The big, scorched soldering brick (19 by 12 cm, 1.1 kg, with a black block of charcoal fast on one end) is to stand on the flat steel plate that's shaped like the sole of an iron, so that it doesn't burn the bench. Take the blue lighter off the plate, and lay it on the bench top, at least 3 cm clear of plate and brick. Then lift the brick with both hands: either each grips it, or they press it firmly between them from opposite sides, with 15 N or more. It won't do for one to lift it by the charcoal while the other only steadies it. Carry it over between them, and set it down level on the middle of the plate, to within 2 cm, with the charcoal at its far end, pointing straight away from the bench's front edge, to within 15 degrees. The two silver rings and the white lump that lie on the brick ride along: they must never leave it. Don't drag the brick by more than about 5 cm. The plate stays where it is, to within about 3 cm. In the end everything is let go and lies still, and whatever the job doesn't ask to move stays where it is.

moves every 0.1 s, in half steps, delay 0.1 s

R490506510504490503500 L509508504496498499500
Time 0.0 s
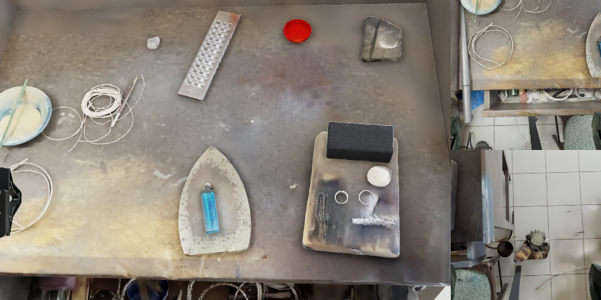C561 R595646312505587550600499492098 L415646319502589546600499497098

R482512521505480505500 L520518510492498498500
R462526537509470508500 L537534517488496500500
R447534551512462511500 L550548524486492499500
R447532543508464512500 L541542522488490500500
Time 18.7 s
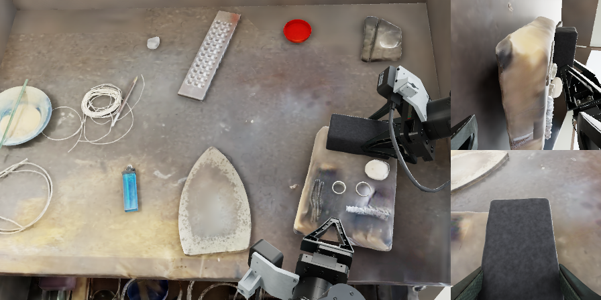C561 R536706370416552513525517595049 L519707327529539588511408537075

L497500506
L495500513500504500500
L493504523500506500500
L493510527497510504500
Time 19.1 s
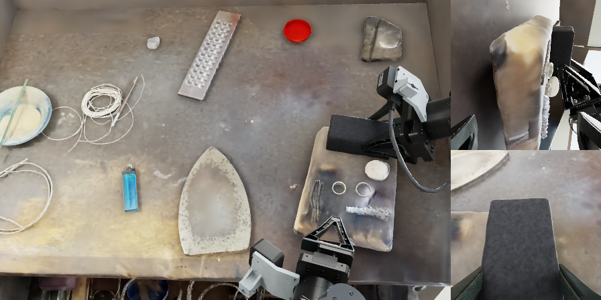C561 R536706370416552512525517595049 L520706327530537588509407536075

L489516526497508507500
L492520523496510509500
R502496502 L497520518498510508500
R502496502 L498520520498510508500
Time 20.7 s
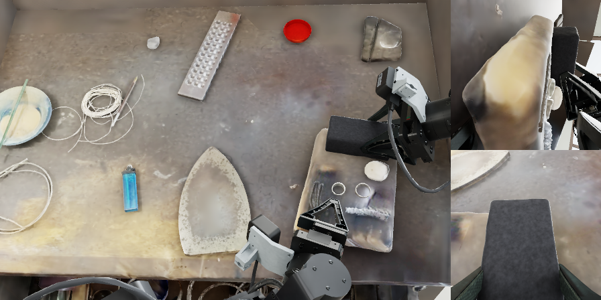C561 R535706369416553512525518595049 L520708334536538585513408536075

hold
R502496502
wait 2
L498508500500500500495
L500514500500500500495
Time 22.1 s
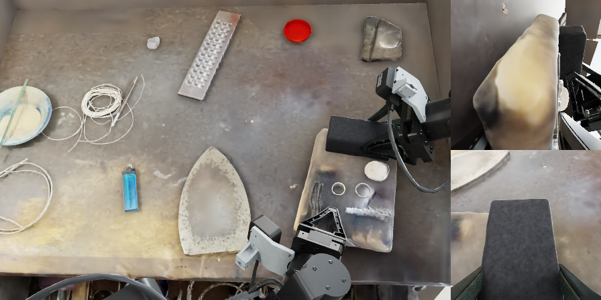C561 R536706369416553512525518595049 L520710335536539585514408536045

L498500498500500500490
L498498498500500500490
L498498498500500500495
R500490502 L495496493500500500495
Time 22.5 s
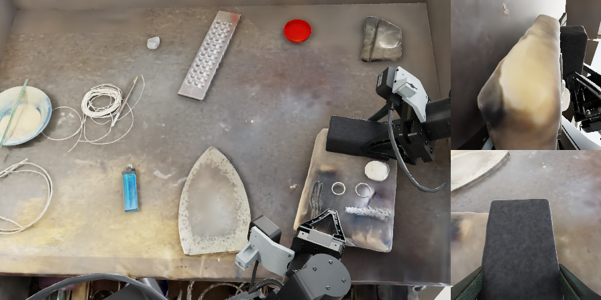C561 R536706369416553512525518595049 L520711335536539585514408537040

R501484504 L492494486502500500495
R500474502506500499490 L487492481506500499505
R497466504513500498490 L484492479508500500500
R496460501519498498490 L481492482512498502500
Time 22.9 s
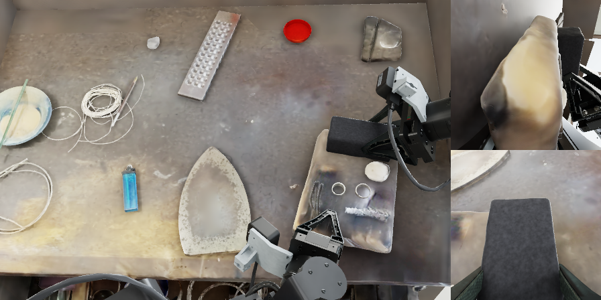C561 R536706369417554511526520594049 L519710334538536585511407535038

R498454498523498496490 L483492482516498503505
R498450502529498497490 L487490485518498503500
R499446506535496497490 L488490488517496505500
R500448510536496495490 L495492495515496505505
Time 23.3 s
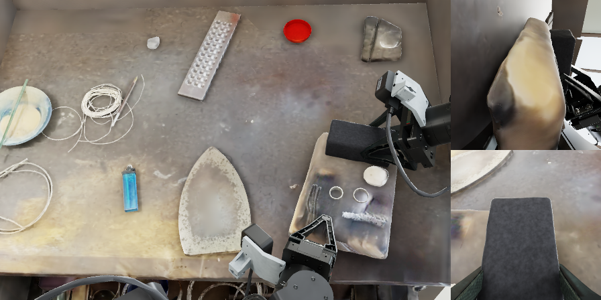C561 R535705366417555512527520594049 L518709332539529587509404528036

R500454510534496494490 L498492500511496504500
R500460512530496494490 L503494505509496506500
R500464512527494495490 L505494507505496505500
R499464514527494495490 L508492510505496505500
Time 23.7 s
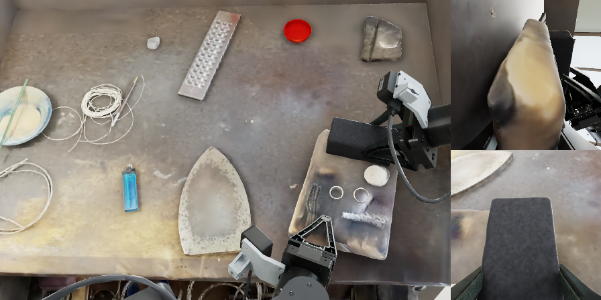C561 R536703366417554515528517594049 L518708332539526588509403524036

R497462514529494496490 L511490514505496505500
R497462514529494496490 L512490512505496505500
R496464511525492495490 L510490510505496505500
R494470509524492494490 L509492506503498505500
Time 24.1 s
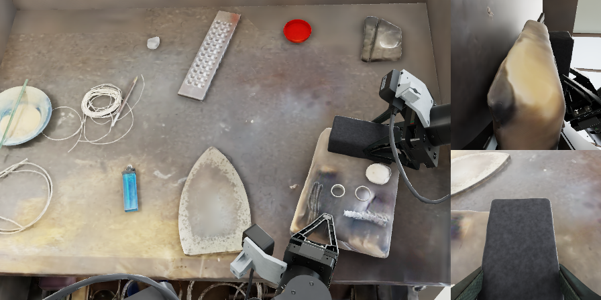C561 R536702367418554517529514595048 L518708333539525589508403524036

R493478507519492496490 L507496503503498507500
R493480507517492495490 L508498502503500507500
R493482507517492495490 L508498502503500507500
R493486507515494497490 L507500503503500507500
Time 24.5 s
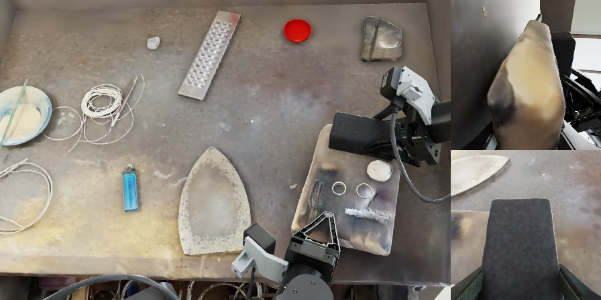C561 R536700367418554518529511595048 L519707333538524589507403523036

R493492505513494496490 L506502501501500506500
R495498505509496498490 L506502501
R493502503507496497490 L504502499
R493502503505496497490 L504502499
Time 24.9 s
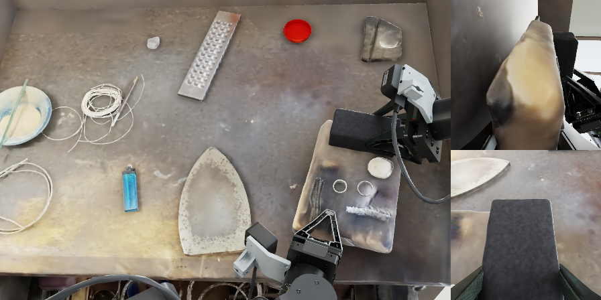C561 R536699367418553519527508596048 L519706334537523590507403522036

R493502503505496497490 L504502499
R491500504502498498490 L486500487500502502500
R487500504500498500490 L468498475500498500500
R462498505 L445500471
R446498506500496500490 L425496475498496502500
R437496512 L416494480498494500500
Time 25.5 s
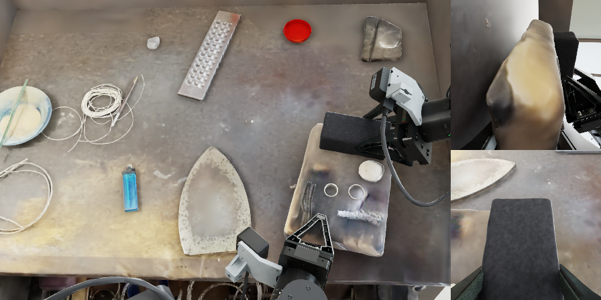C561 R531699366417554516524507597048 L515707332535523591507403522036

R435496518498500500490 L416494484
R459498523 L435494489
R458500527 L434496491496498497500
R450510525496504501490 L427504490496498499500
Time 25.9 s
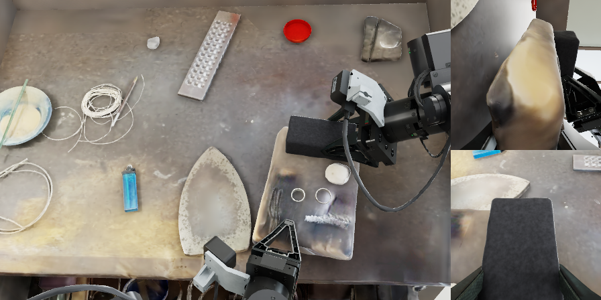C561 R519697364417554513520506598048 L504705330532522592506403521036

R458512527 L435506489
R448516527496502501490 L432508493496498499500
R439522529493502503490 L425514498494496501500
R450528527493502503490 L434518495494496501500
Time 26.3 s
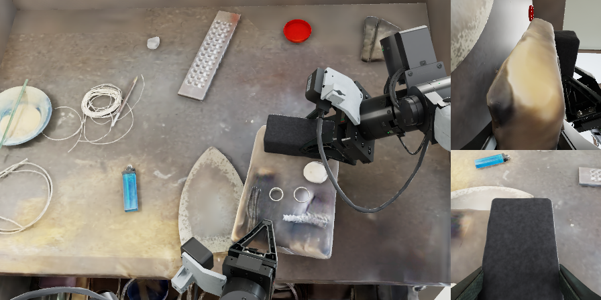C561 R510695364418555513518505598048 L496703330531521593505402520036

R442528525493502503490 L429518497494496501500
R434524524494502501490 L425516498494496501500
R442524523493502503490 L433514497494496501500
R437524520493500503490 L429514497494494501500
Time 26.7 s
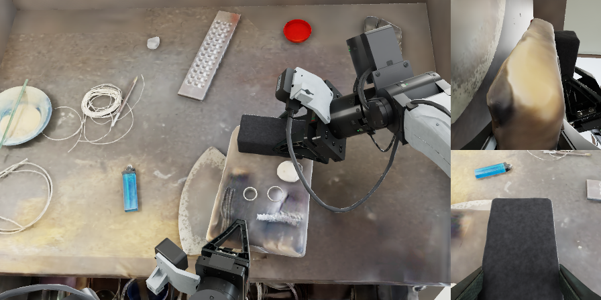C561 R500695365418556511517505598048 L486704330529521593504402521037

R429524519494500501490 L425514498494494499500
R436524516494500501490 L432514495494496499500
R440528515491500502490 L438516496492496498500
R444532514489500502490 L444516497490496498500
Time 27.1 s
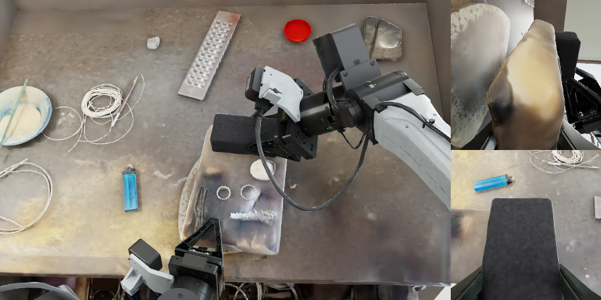C561 R491695366418556510515504599048 L478704331527521594504402521037

R447532512489498502490 L448518496490496500500
R453540509487500502490 L454520493490496500500
R464546509485500503490 L463522493488496498500
R470548508485500503490 L469524490488498498500
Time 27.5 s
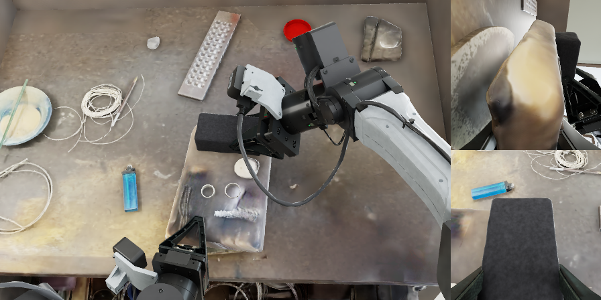C561 R485696368418556509514506599048 L472705332526523594504403523037

R476550506485500503490 L476524489488498498500
R483548505485500503490 L482524488488498498500
R487550506485500503490 L484524489488498498500
R487550506485502503490 L485524491488498498500
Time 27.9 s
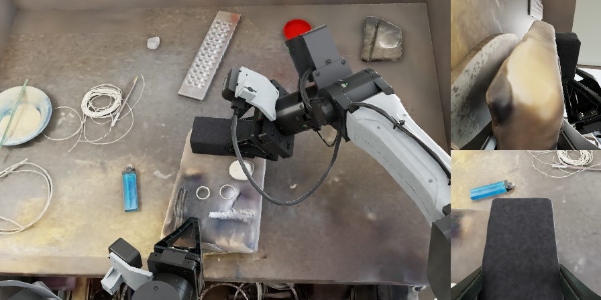C561 R483699368417556507514509599048 L471707332525526593504403526037

R489548506485502503490 L485524491488500498500
R489548506487502504490 L487524491490500498500
R488544508487502504490 L487520491490498498500
R489540506489500504490 L487520491492498498500
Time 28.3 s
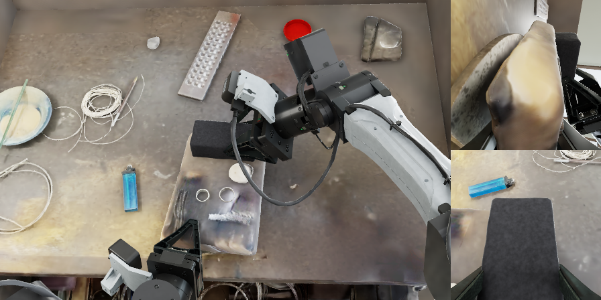C561 R483701368417556506514511598048 L470708332525528593504404528037

R489538506489500504490 L489518494492498498500
R491534506491502502490 L489516492492498498500
R491534506491502502490 L489516492494498499500
R491534506491502502490 L489514494494498497500
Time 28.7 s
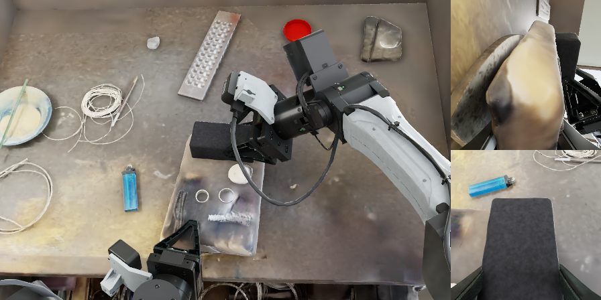C561 R482702368417556505514512598048 L470709332525529592504404529037

R493530507491502502490 L489514492494500499500
R497524506492502500490 L493510493494500497500
R501518504494504499490 L497506493
R506518503494504499490 L500504492
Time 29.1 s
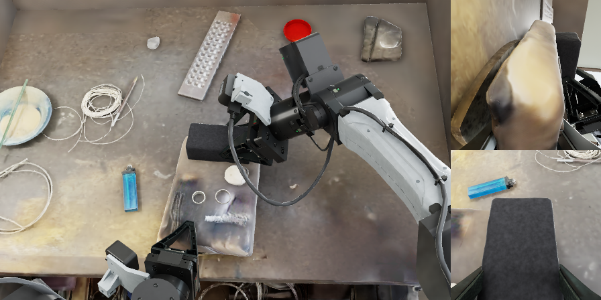C561 R481704368416554503512513598048 L469710332523530592505405530037

R506518501492504498490 L499504494
R506518501493504497490 L499504494
R507518503493504497490 L499506494
R507516503494504497490 L501504494
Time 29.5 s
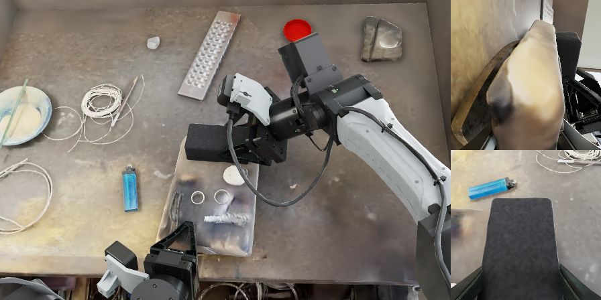C561 R480704368416554503512513599048 L468710332523530592505405530037

R509516504494504497490 L503502496
R509518504493506497490 L503502496
R509516504493506497490 L503500496
R509516504494504497490 L505500497
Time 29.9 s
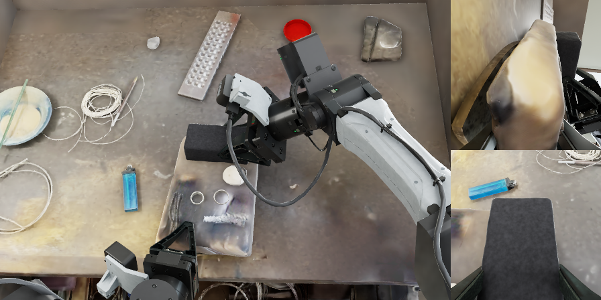C561 R480704368416554503511513599048 L468710332523530592505405530037

R509516504494504497490
R506516501494504497490
R506516501494504497490
R504512501496502499490 L500500500500500500516
